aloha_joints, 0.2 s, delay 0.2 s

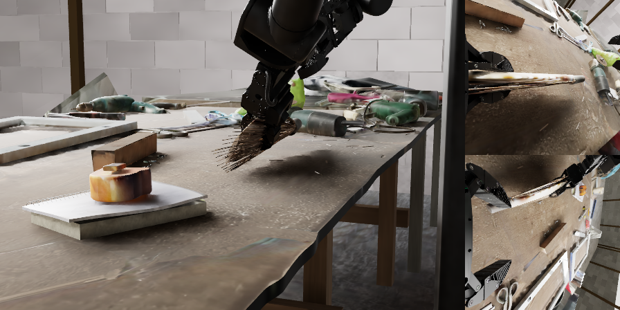R joints 42 -73 21 -79 -28 -46 13, 225 -377 175, 55 61 -57, 81 -57 17, 101. L joints -16 35 -80 -91 -19 9 -5, 223 -57 55, 26 -71 -65, -88 11 -46, 19. Camera -23 1308 243, 21 -96 -16, -98 -21 0
[-0.273, 0.618, -1.395, -1.596, -0.325, 0.163, -0.092, 0.18, 0.737, -1.275, 0.364, -1.387, -0.492, -0.807, 0.235, 0.96]

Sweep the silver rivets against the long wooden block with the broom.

[-0.255, 0.605, -1.411, -1.591, -0.340, 0.171, -0.074, 0.00, 0.737, -1.275, 0.364, -1.387, -0.492, -0.807, 0.235, 0.95]
